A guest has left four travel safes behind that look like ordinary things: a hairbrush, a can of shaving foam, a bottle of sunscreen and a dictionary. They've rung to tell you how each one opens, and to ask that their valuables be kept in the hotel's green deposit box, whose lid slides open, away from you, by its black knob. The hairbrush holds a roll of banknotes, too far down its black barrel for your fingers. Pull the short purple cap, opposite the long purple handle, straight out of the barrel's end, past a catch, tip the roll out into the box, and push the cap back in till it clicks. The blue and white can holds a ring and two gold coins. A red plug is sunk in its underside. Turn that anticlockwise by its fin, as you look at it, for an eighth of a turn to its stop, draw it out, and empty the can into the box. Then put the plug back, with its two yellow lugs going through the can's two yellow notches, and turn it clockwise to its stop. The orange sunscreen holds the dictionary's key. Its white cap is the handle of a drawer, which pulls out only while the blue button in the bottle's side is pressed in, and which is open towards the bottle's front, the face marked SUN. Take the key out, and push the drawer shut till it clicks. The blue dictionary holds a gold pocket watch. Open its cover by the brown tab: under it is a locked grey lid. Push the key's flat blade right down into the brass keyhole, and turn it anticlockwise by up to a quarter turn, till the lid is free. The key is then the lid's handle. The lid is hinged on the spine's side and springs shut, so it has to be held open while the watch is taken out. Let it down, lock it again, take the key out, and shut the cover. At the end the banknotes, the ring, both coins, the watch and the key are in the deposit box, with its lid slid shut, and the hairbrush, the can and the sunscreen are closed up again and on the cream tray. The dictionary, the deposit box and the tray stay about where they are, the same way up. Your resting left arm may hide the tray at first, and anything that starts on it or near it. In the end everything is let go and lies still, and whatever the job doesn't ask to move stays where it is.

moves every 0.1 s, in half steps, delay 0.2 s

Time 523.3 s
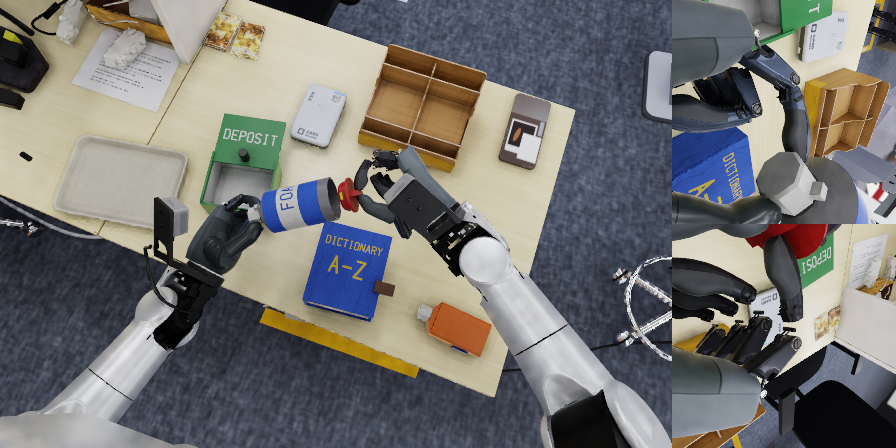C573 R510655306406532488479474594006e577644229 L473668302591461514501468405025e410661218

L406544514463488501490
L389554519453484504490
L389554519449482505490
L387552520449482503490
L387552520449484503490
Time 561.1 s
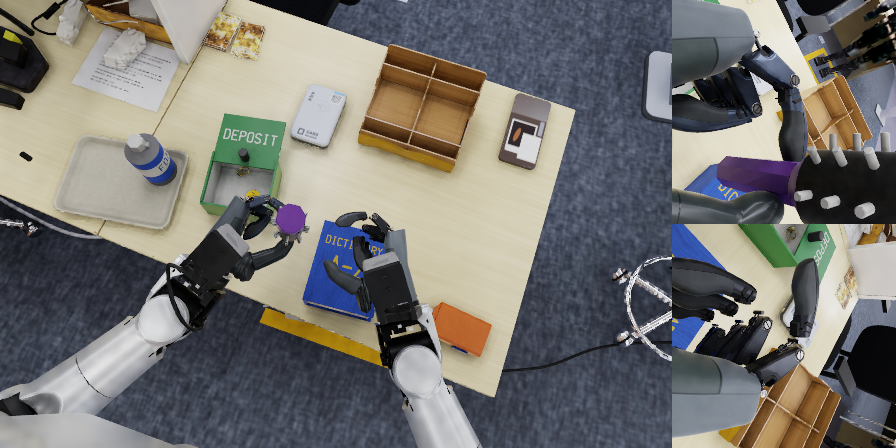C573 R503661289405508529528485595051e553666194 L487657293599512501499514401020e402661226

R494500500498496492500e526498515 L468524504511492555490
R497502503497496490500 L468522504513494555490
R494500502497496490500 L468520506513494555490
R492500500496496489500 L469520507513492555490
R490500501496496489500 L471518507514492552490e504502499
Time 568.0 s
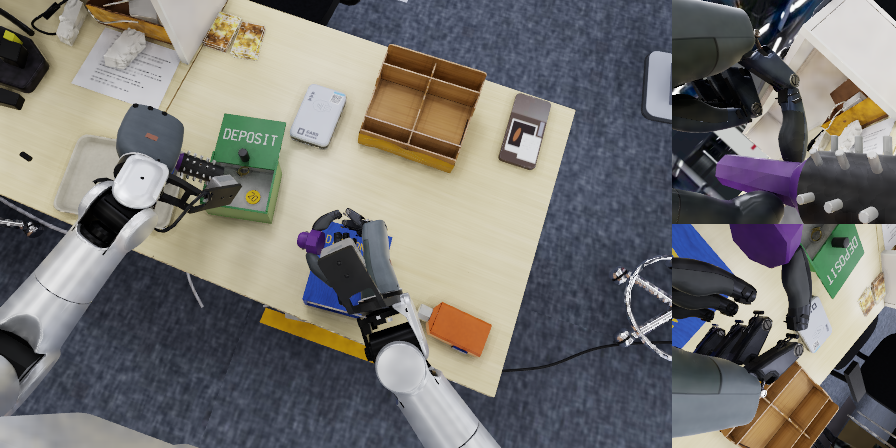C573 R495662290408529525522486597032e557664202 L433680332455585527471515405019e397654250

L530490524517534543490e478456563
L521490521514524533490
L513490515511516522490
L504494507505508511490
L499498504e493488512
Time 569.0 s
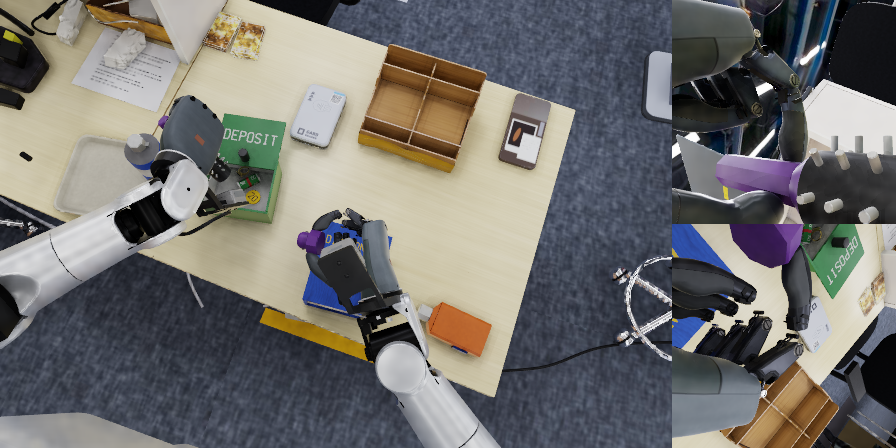C573 R495662290408529525522486597032e557664202 L441678337438559552441509420019e393645264

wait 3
L493498496496492489490
L483496493492484480490
L469498482486470462490
L463498476482460449490
L464506465484458442490
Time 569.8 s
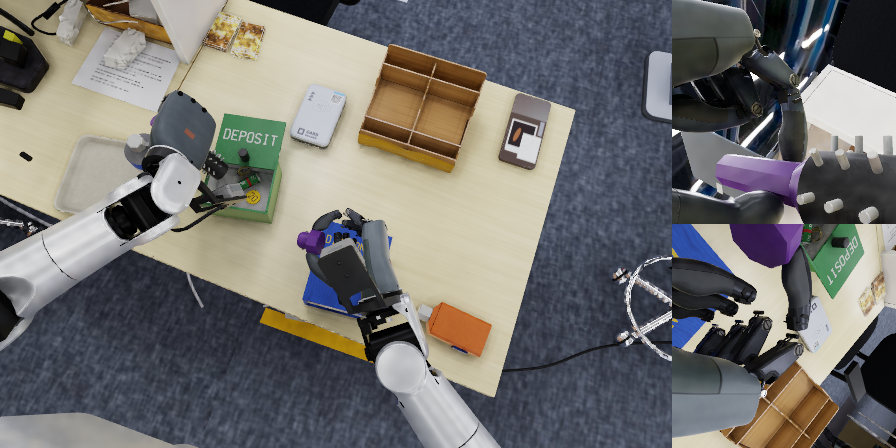C573 R495662290408529525522486597032e557664202 L438676337441567544450512414019e392646262

L469512459489456438490
L495514443492468440490
L521510431495482443490e545546394
L556502416500502446490e550540384
L581498404504514444490
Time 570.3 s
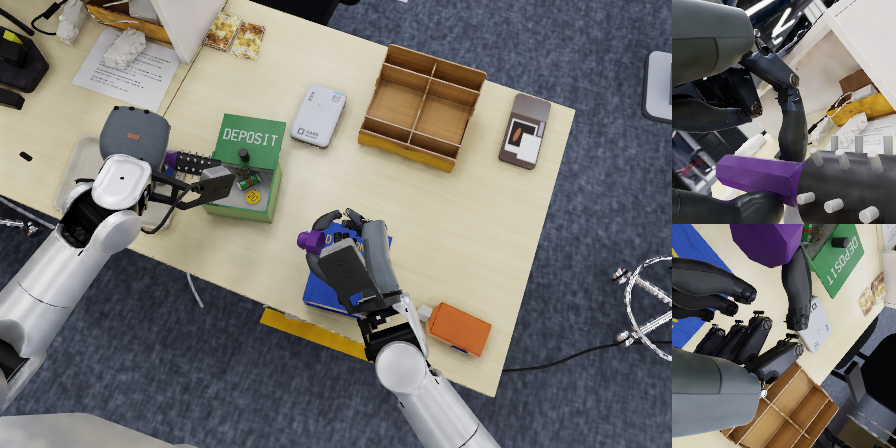C573 R495662290408529525522486597032e557664202 L433676327474594523488520403019e395655245

L589492402504518446490
L587492402505518448490
L585492415504516459490e530502413
L579492430501512470490e538500432
L559490459501506483490
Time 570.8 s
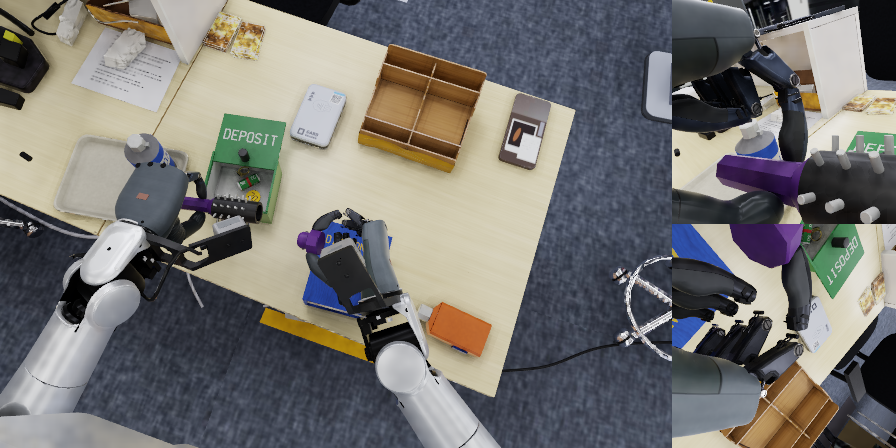C573 R495662290408529525522486597032e557664202 L453673306522594528488531406019e401660221

L536494481
L515496493
L508498498
hold
hold
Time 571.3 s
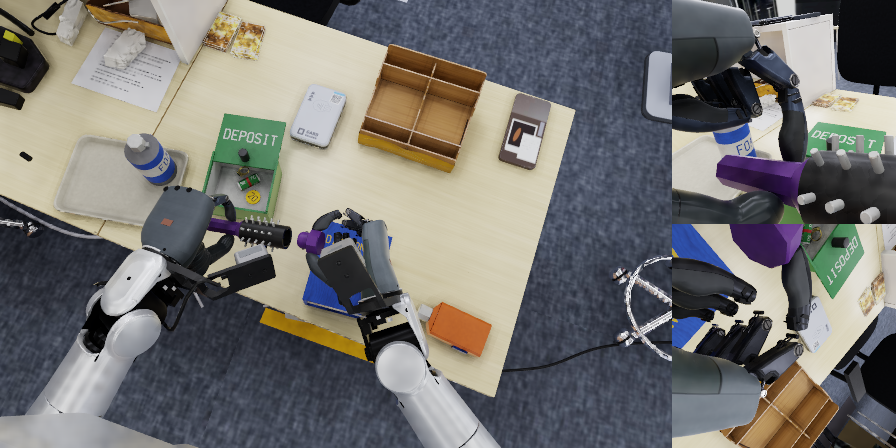C573 R495662290408529525522486597032e557664202 L463671298532591527487533407019e407660213

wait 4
R494502502 L504498499
R490504503 L508496498
R487506504 L511496496
R485506505 L513494496
R485504507 L513494496
R487502506 L514494498
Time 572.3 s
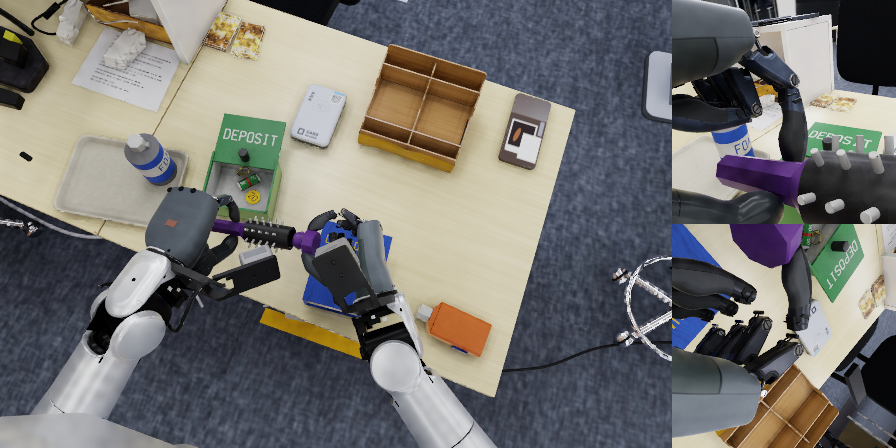C573 R493663290408529525521487597032e556664203 L465671298532591527487533406019e408661213

R491500505 L510496499
R492500502 L506498498
R497500503
Re507498508
Re507498508
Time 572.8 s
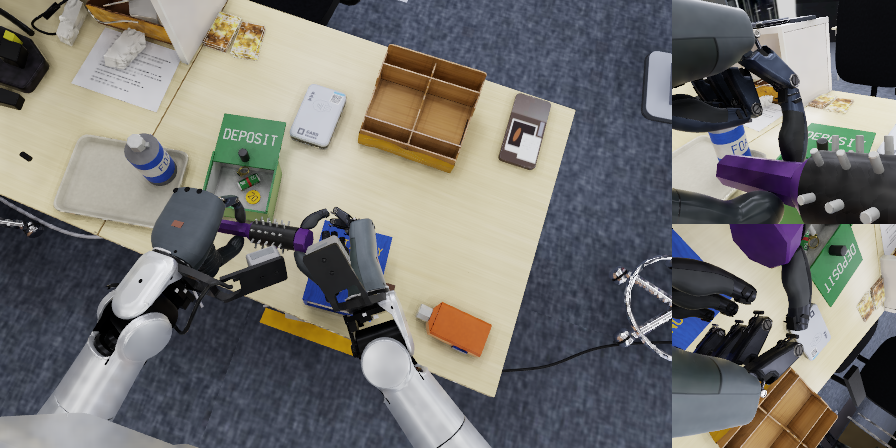C573 R491663291408529525522487597032e554664204 L467670297532591528487533406019e410661213

L503500497
L503500497
L503500497
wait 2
R500500500500500500527
R500500500500500500527 L503500497
R502500499500500500520 L503500497
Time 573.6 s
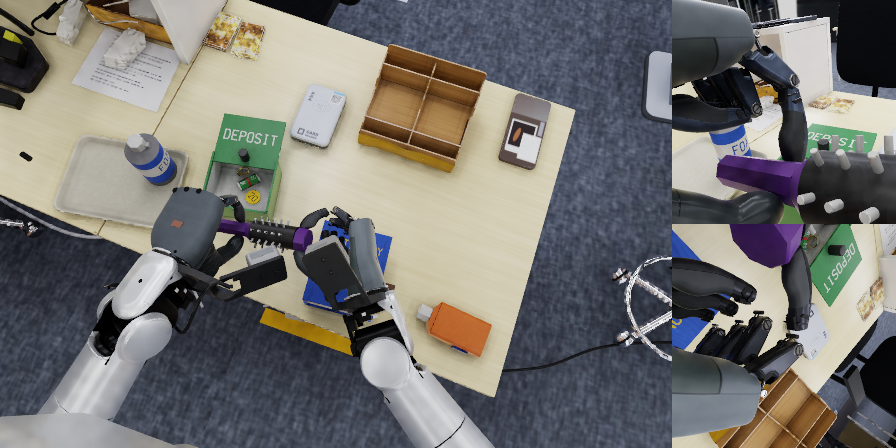C573 R491663291408529525522486597032e554663204 L467670297532591528488533407019e410661213

R504500501500500500505
R518494497
R533490492
R561508488499502490490 L462512512499498502490
R579528484496502480490 L426524525497496505490
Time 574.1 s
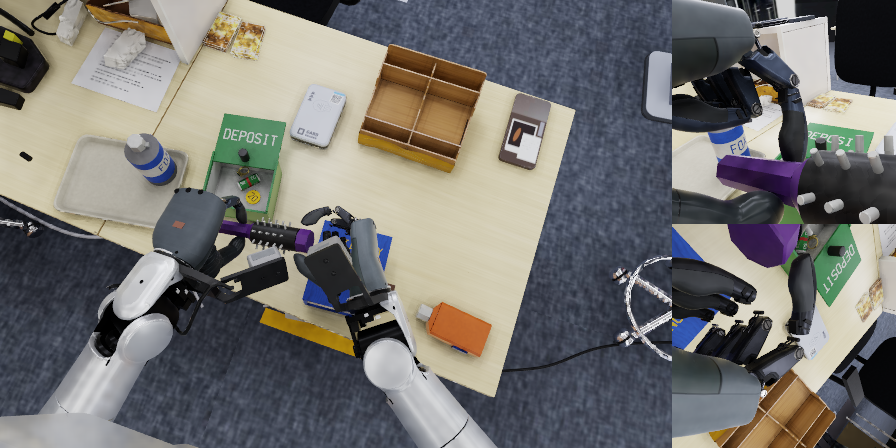C573 R492662291407529524521486597043e557664204 L468670297532591527487533407019e409661213

R589556483494502468471 L392536535493494512490
R590574485494502460474 L383540540490492516490
R593584484493500456479 L376542544491490517490
R595584483495500456490 L377542544490492516490
R598586485494500454500 L375540542490492516490
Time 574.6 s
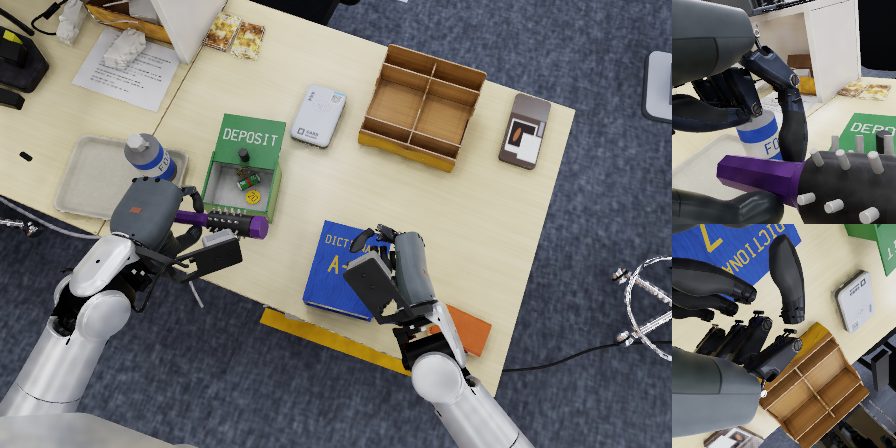C573 R510673287417550523518485597007e571664199 L446677304525594523489527404019e399660216

R596588485492500454500 L376538544493490517490
R572564490494502466500 L376540544493490517490
R548540494497502478500 L378540546491492517490
R522518495499500490500 L378540546491490517490
R510508499 L380540545491490517490
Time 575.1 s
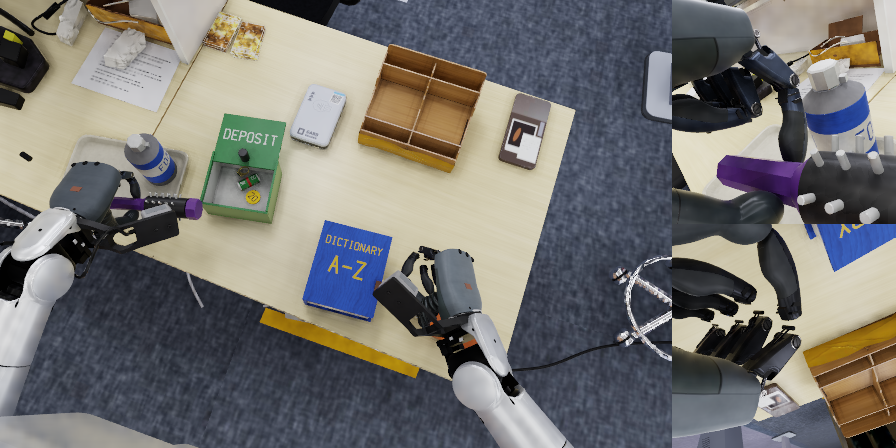C573 R530691283439576520512485598000e584662196 L416689314511598516493517402019e387656222

L412550533493494512490
L444558523498496507490
L478560509
L493552504
L501534502
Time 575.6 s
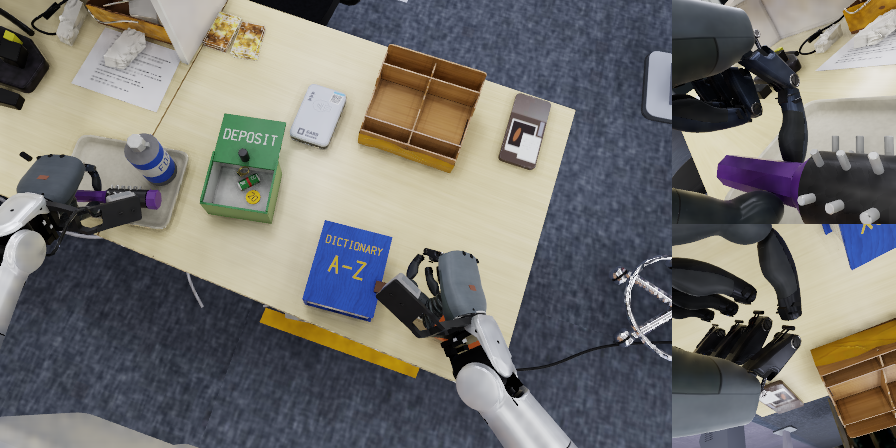C573 R532693283441578519512485598000e585661196 L395702321500599510497510401019e381653230

L501518502
L501506504
hold
hold
hold
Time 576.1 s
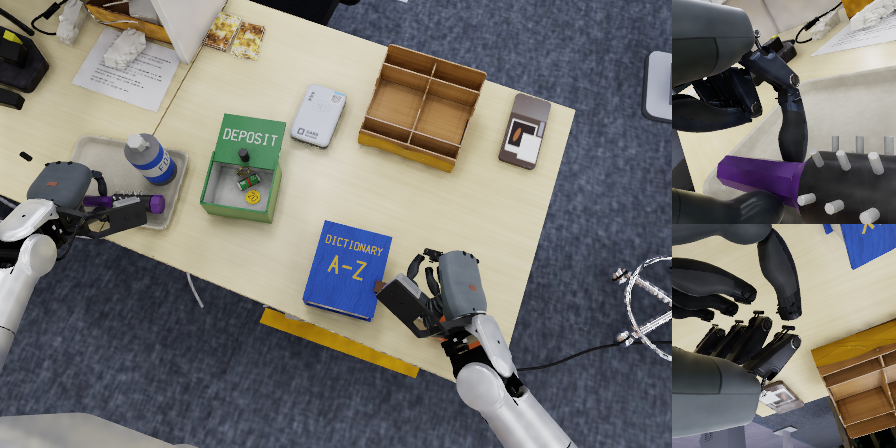C573 R532693283441578519512485598000e585661196 L394708322500599510497510401019e383654232

hold
R502500501 L500500500499500502523
R504500505499502498500 L500500500499500502523
R509516510498502494500 L500498500500500500516
R510532514499502490500 L498498501500500500505
R504548507500502494500 L498488501
R494554500 L498480501
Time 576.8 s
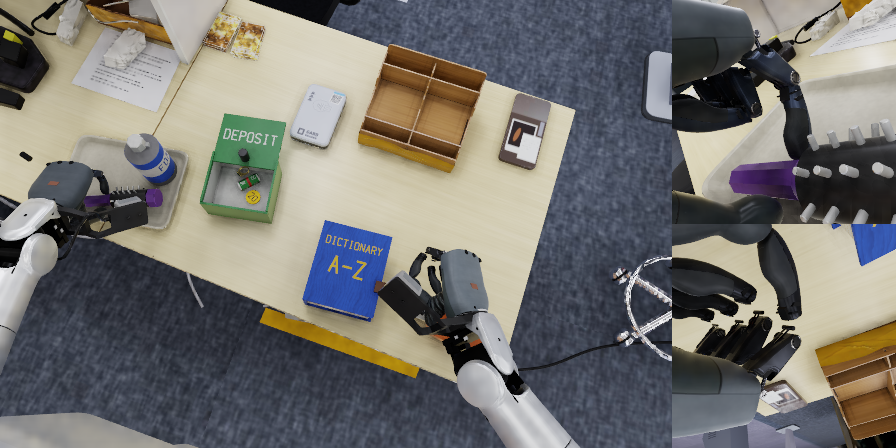C573 R534695284444580519513485598000e585661196 L394708322500600510497510401028e382654232

R475538487 L498452499
R460518479 L499428496
R453504477 L539434484502508485493
R451500475 L577452470501516470493
R461482483500498506500 L604468458501522462486
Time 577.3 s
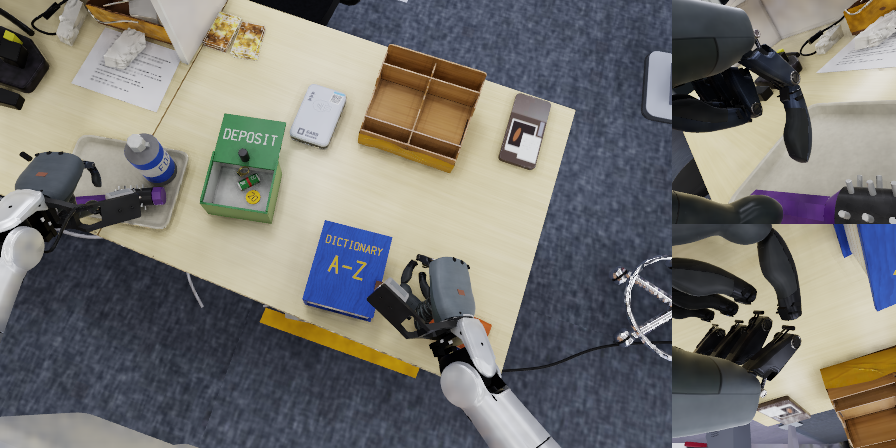C573 R530704283446581520513485598000e580663197 L396697321502599510496510401028e381653230

R474468489499498511500 L614470455502524460488
R479432498503496524500 L619472451500524458488
R476404503505494536500 L619472451500524458493
R463394509507494542500 L619472453500524458493
R449400511505494544500e468508499 L619472453500524458500
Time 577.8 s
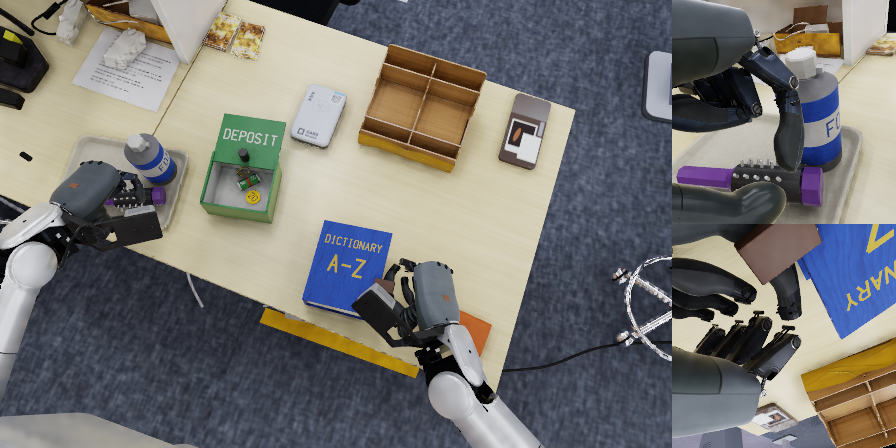C573 R522694280435574519513486598000e578664195 L424688311538592507481516403008e385656224

R428410518506492540500e445510513 L620472455502524458500
R410420519505492536500 L621470457501524456500
R396436523501490525500 L618472455500524458500
R392450529502488514500 L615470459500524460500
R390470530502486506500 L585478470501516470500
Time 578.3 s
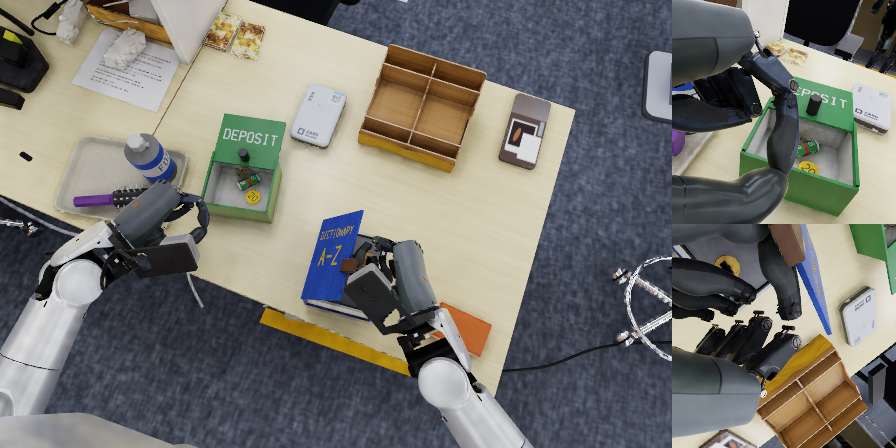C573 R506673284414548516511486598000e570664198 L454681300570571496468526409000e395659221

R392484529501488502500 L555486481500510481500
R409496524501490502500 L524494490499506490500
R422502520501492504500 L510496497
R448504514501494502500
R473498506e490488522 Le498500501
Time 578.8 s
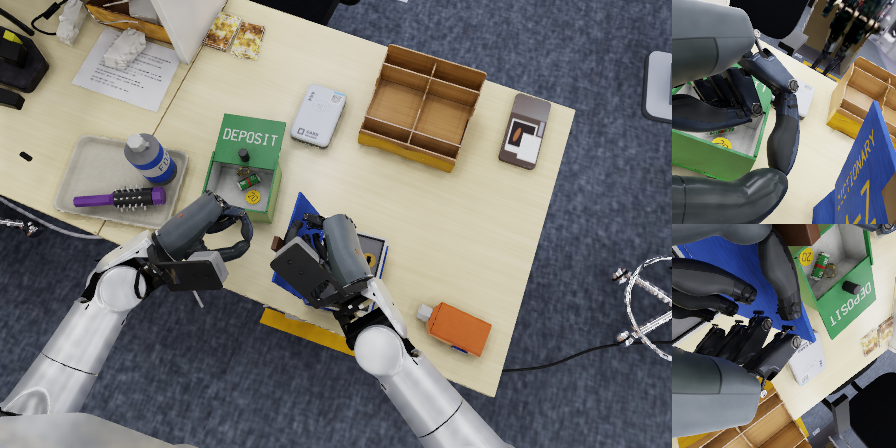C573 R482670290411545508502487599000e554661210 L470677294582557488464533413000e403661222

R492496502e510492518 Le498500501
R494500506
R494502506
R494498502
hold
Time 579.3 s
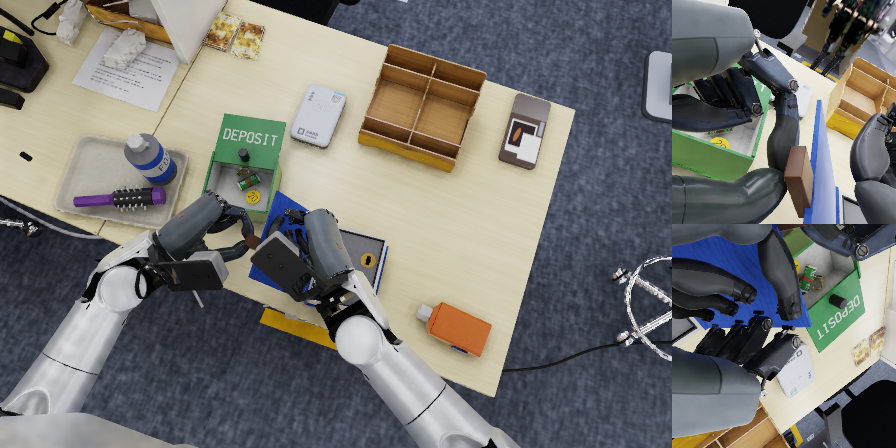C573 R477671292411544506500487599000e551658214 L470676294582556488464534413000e403661222

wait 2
R511494496 L492512502501498502500
R523492493 L483524505
R552494484499504498500 L469546507502498506500
R573494480497506497500 L457564511503496510500
R590516474496508489516 L462572512503496510500
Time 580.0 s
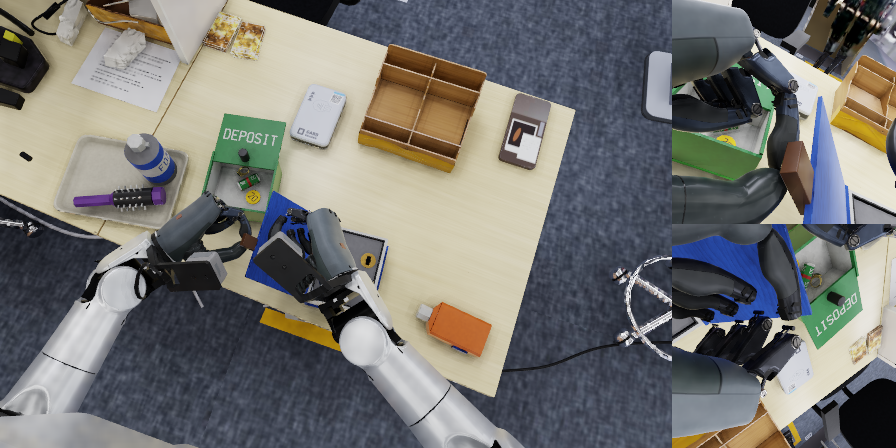C573 R479669291410544506500486599000e554659213 L468680294581557488464533413000e402661222

R598538472494510481516 L469572509502496508500
R601554469490512474527 L483564505502498506500e487496527
R601556467491514471521 L490558503502498506500e490496528
R601556467491514469531 L494548502502500506500
R600558465488514468523 L500540500
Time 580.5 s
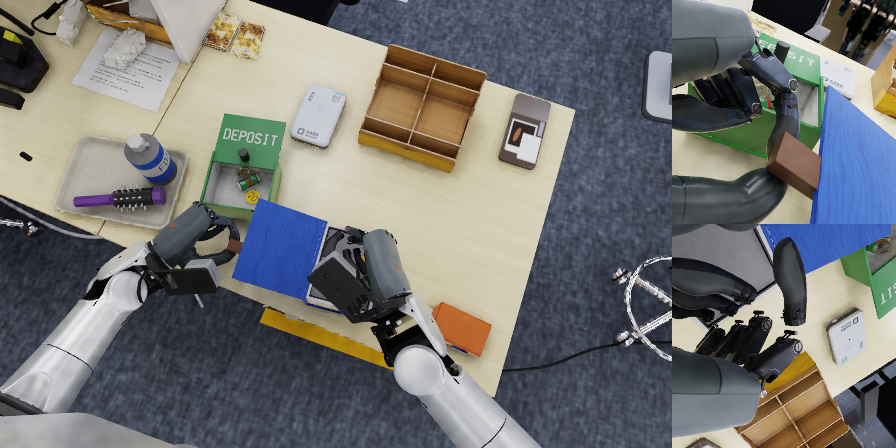C573 R501675285418557511507490599020e570662204 L460697297578563493465533412000e399660226

R600556465487516464531 L502530501501500502500
R598554464486516462523 L506524500
R595552462486518460527e531500451 L506512500e493496517
R595552462485518457519e486518427 L504506501e486496515
R588550460480520456511 L498504501
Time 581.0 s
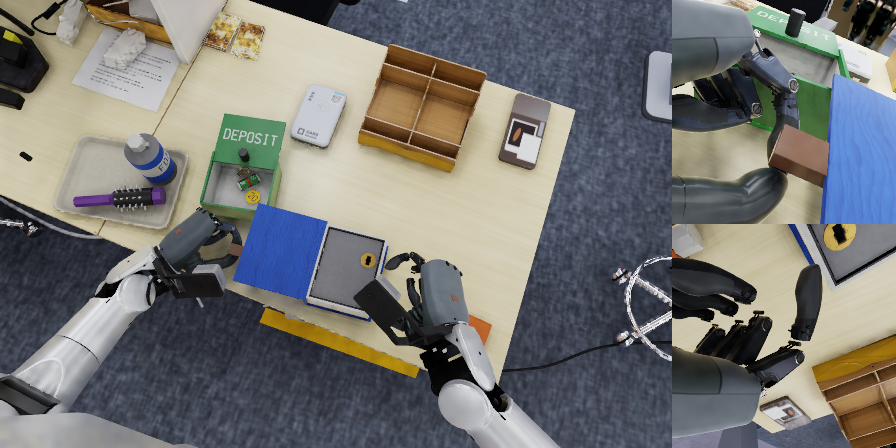C573 R526688277442580515519496598064e582662194 L460706297576564493465532412000e401660231

R576552456476524457500
R555546454478524461500e381524434
R547538461478522463500
R527524473484516476500 Le486496509
R516514485491510484500 Le484496509
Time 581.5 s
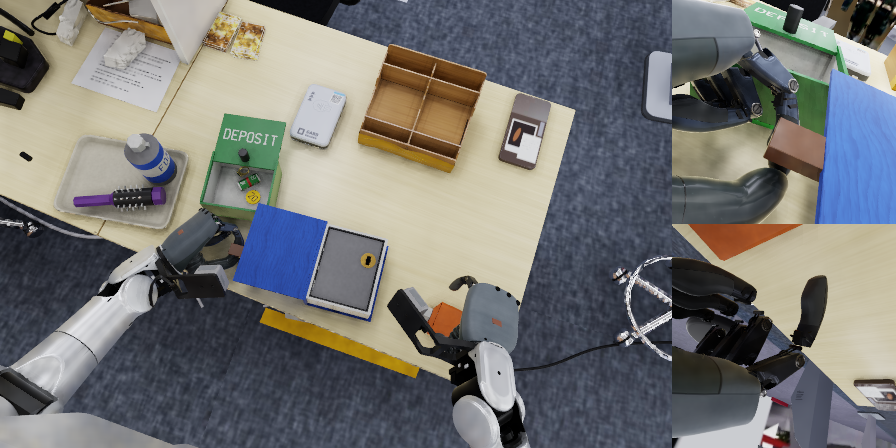C573 R549699269485599507536499593076e568667178 L460706297576565493464532412000e399660233

R508510491496504493500
R501506496
Re489500497
hold
hold
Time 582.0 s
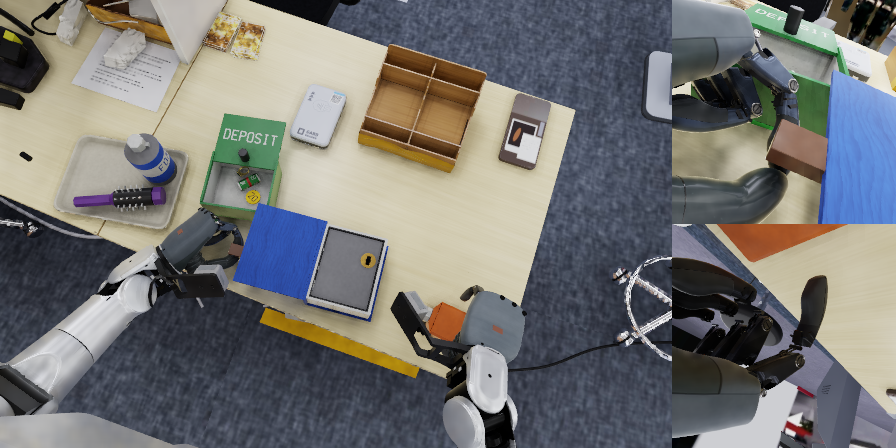C573 R553701267495600503541499591076e560668175 L460706297576565493464533413000e398659234

hold
hold
hold
hold
hold
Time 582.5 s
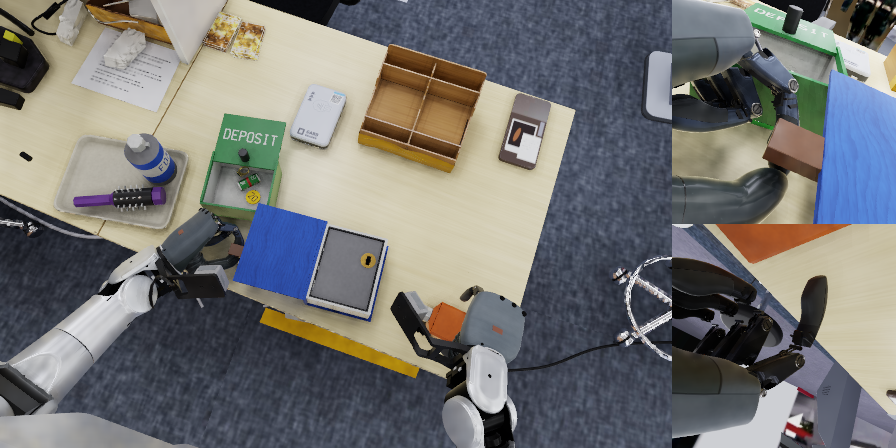C573 R552701267495600502541500591076e558668175 L460706297576565493464533413000e397659234

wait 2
R502508499 L492500500
R502518499 L482500501
R504534499499504498500e470498497 L465502500
R504548499e461498497 L452504500
R493542496 L454486501
R497530497 L465468500e445484492
R500514500500502500492 L484444496499498498514e443482486
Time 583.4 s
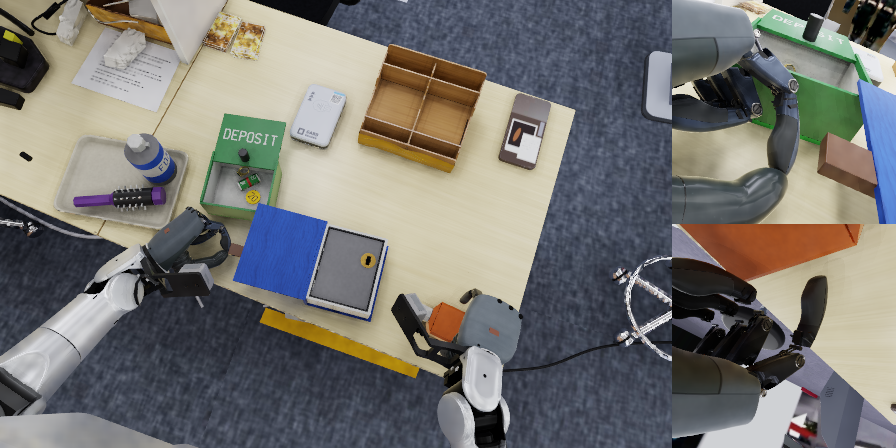C573 R553709266496600502543500590076e554668175 L453706297576564493464533413000e393658234

R501504502500502500492e484498501 L499432490495500497508
R501498502502502499474e484498501 L514434483489498491526
R496500499501500502476 L518442484485496486525
R498500501501500502468 L523450485484496482539
R500500500500500500473 L522452489484496482529
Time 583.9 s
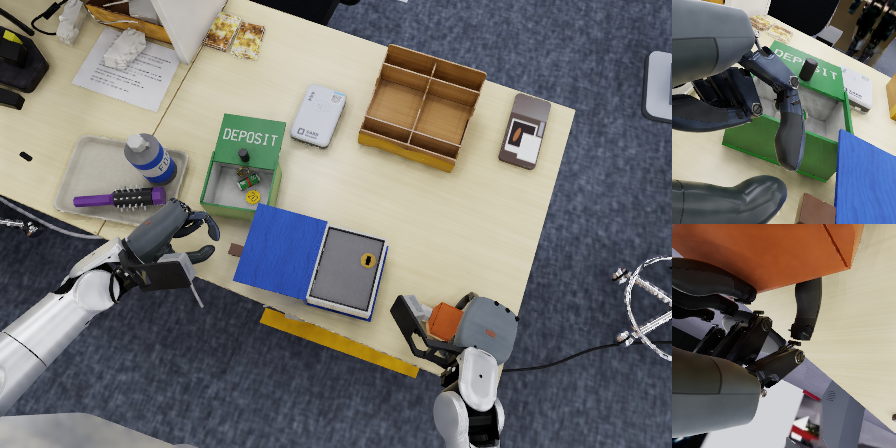C573 R553711266496600502544500590060e552667175 L452691297579560491468529410016e384655230

R500500500500500500460 L524454490481494481540
R500500500500500500460 L527454494481494481529
R500500500500500500460 L536446495478494475522
L541438496475492472511
L546434494472492471507
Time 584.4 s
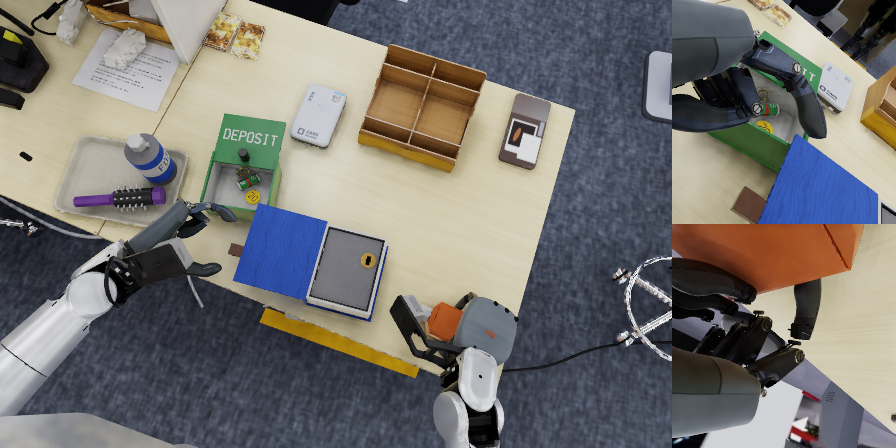C573 R553711266495600503544500590059e552667175 L459679295589544487477518404070e385656225

L550432493472492469500
L538450495480494477500
L525468494489496485500
L510484497494496494500
L504494499
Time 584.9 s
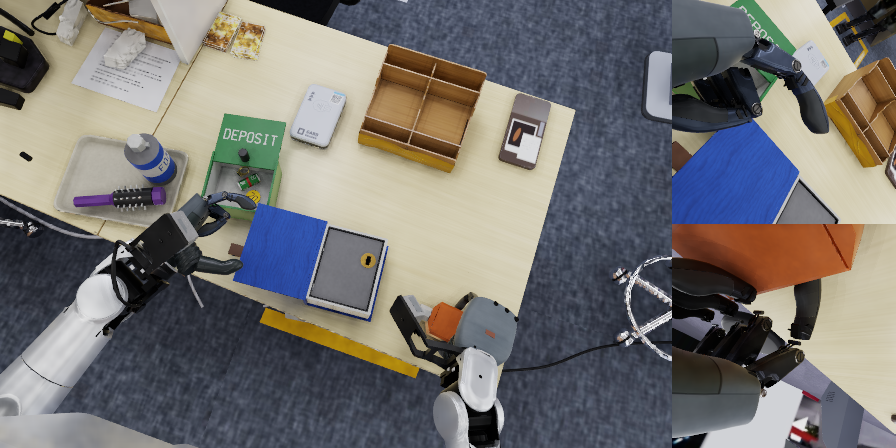C573 R553711266495600503544500590059e552667175 L469664294597520486485502401076e392658222

hold
hold
hold
R500486500
R500474500
R497450505504500505490
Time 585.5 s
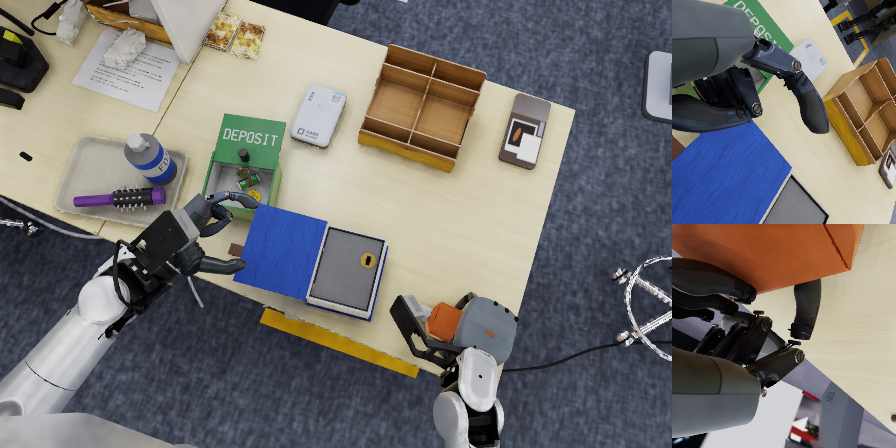C573 R553711266495600502543500590059e552667175 L470663294597518486486500401076e394659221

R494438506505498511490
R484442509512498526490
R476454511517496536490e477496492
R469464514520494546490e477496492
R462468514523494554490
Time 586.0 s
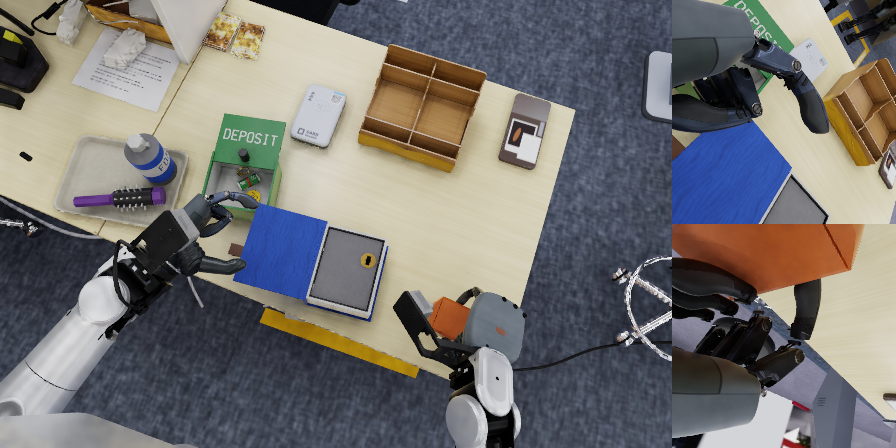C573 R551700267482598507542501591059e550667174 L470663294597518487486500401076e394659221

R461468516523494554490
R461468516521494554490
R456468520521492554490e508502506
R456466522521492554490e514504510
R455464524520492552490
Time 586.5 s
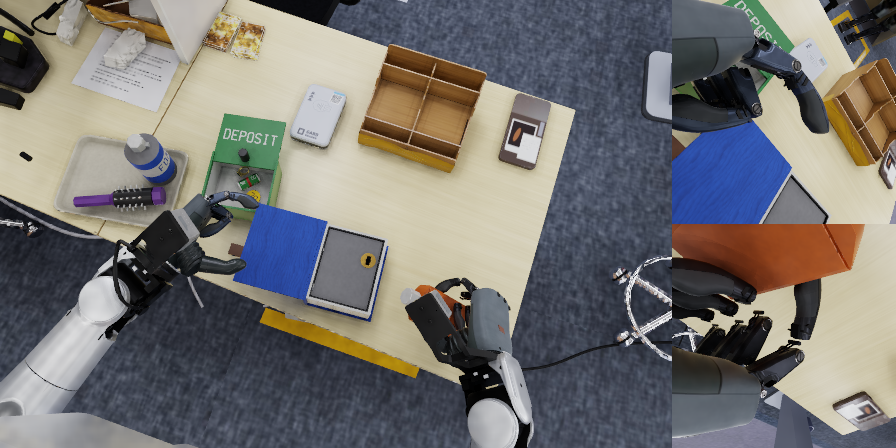C573 R541692271438575522535502594059e546667173 L470663294597518487486500401076e394659221

R453460525520494552490
R444454530519494555490 L502500499
R440452531519492557490e499500532
R433446535519492557490e503500539 L518500499501502504500
R433448535516490552490 L532500496502502508500
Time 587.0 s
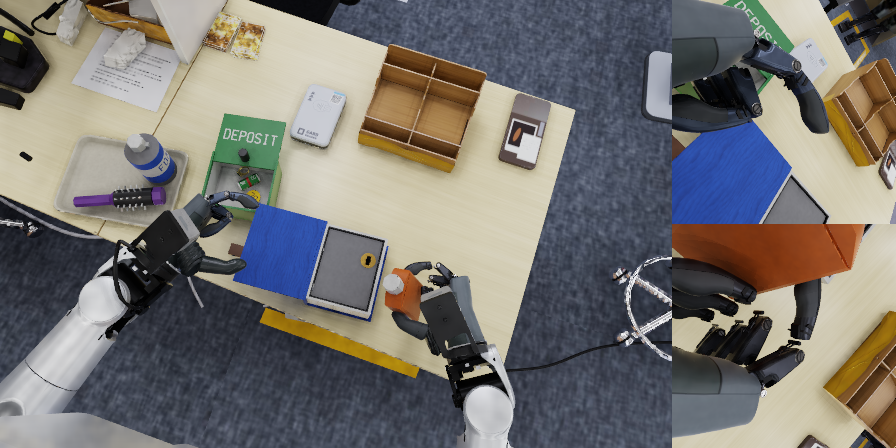C573 R527682277409532526528501596059e545666178 L470663294597518487486500401076e394659221

R426440539515492548490 L545498497503502510500
R452456527509496529490e495496533 L529496499502502506500e517504509
R449454526509494529490e500496535 L531494499502502506500
R472476517505496517490e508498527 L521496500e512502507
R485484511504498507490e511500515 L512494498e506502505
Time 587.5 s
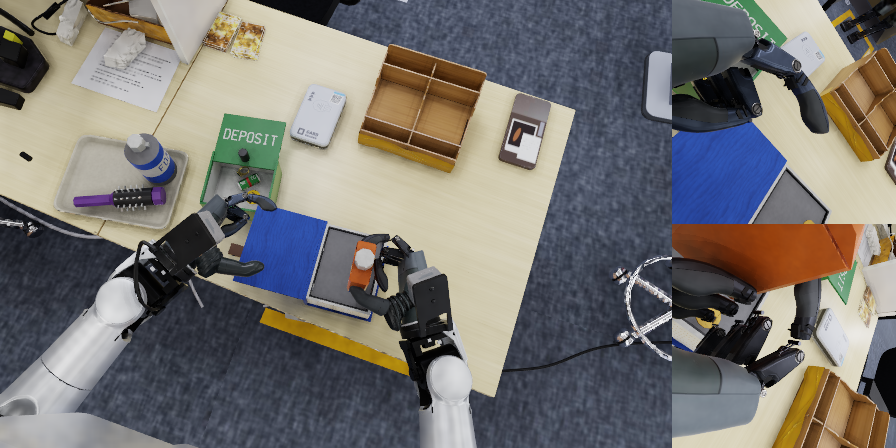C573 R512671283403493522522500598059e542666186 L476664293596524486485500401076e398660222

R472472519504496513490 L521496500501502504500
R471476515502496512490e501496525 L521498500e513502509
R482478510502498508490e513500515 L511496501e507502504
R503496503e523504506 Le501500502
R474474516504496511490 L521498500502500506500
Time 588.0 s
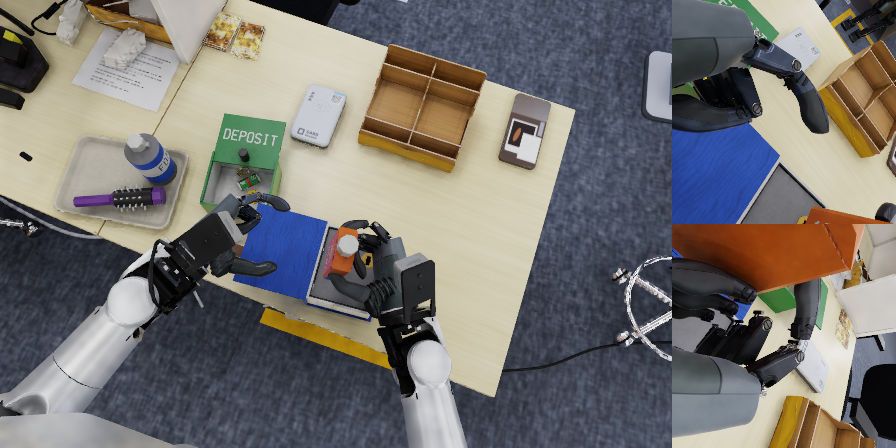C573 R505665287404479518519501598059e543665193 L481663293595528485484500401076e401660224

R471476515504496511490e500494527 L521498500e512502507
R469470514505496511490 L518496499
R490488509e514498517 L508498500e505500503
R484482509502498508490 L512500498499502502500
R492488507 L508500500
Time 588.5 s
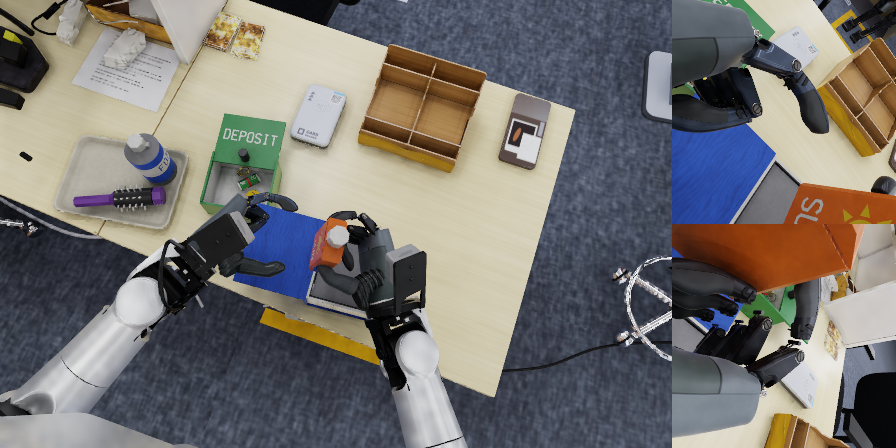C573 R500661289406471516517500599059e544664196 L484663293594530485484501401076e402661224

R493492504 L504498499
R497496503
R498496501
R500494500
R500494500
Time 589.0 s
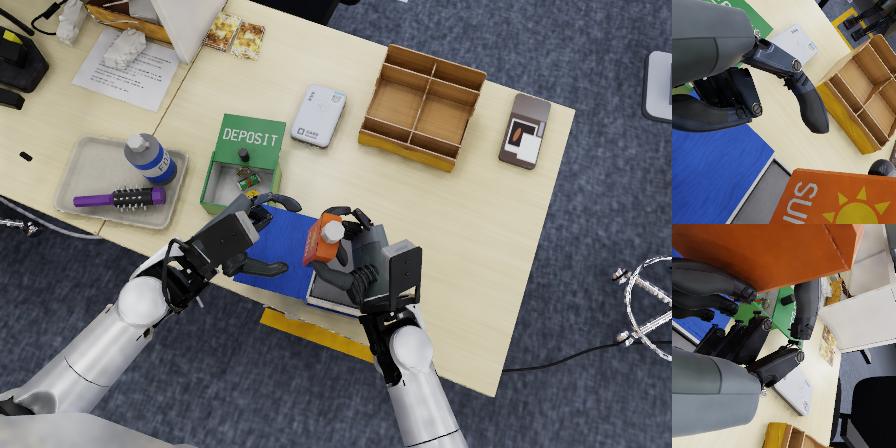C573 R499660291406469516516500599059e544664198 L485663293594531485484500401076e403661225

hold
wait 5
L506502500
L512502498
L524506497
L532508496
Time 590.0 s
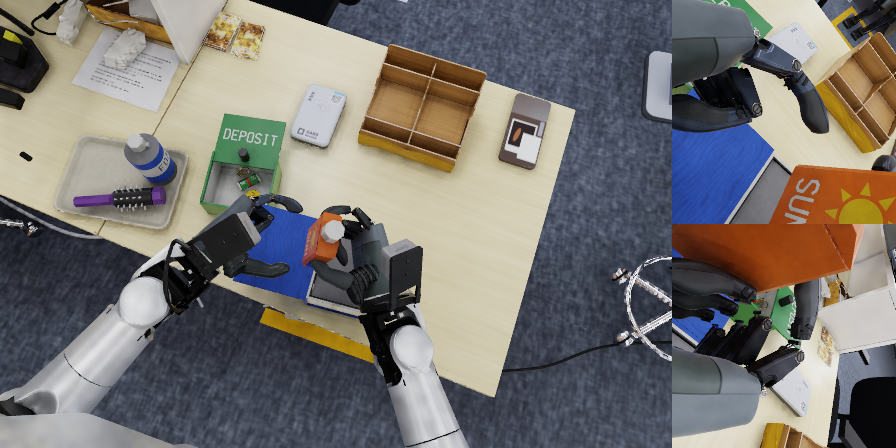C573 R499660291406469515516500599059e544664199 L486664292594531484483500401076e404661225

L536508495502502499500
L536506495
L527504498
L518502499
L509500501500500500460
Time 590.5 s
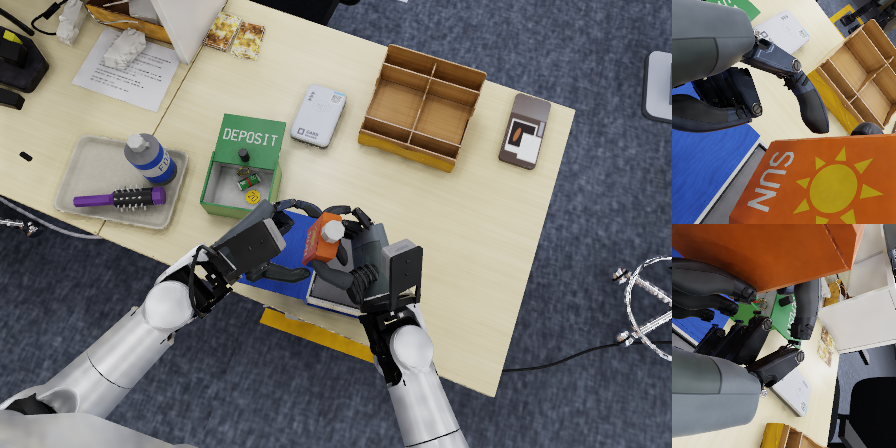C573 R499660291406469515516500599059e544664199 L493666291593532484483500402076e409661226

L502500501500500500460
L501500502500500500460
L500500500500500500460
L500500500500500500460
L500500500500500500460
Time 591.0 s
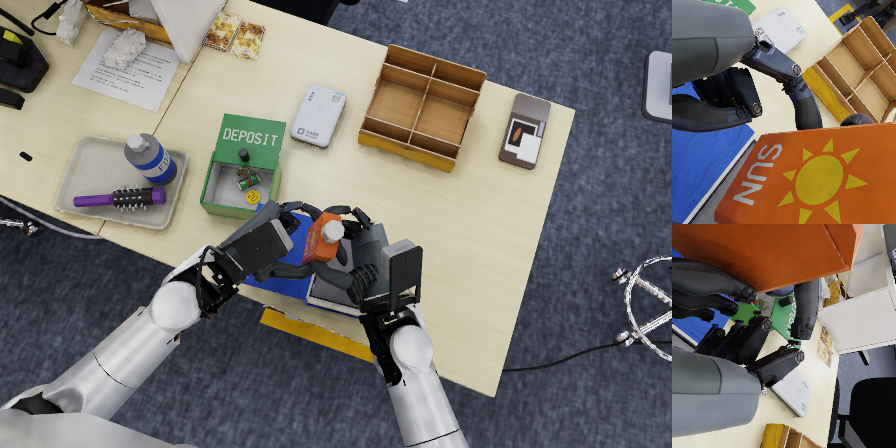C573 R499659290406469515516500599059e544664199 L495666291593532484483501402059e410661226

hold
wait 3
R500502500500500500530
R500502500500500500530
R500502500500500500523
R500502500498500501505e521502506
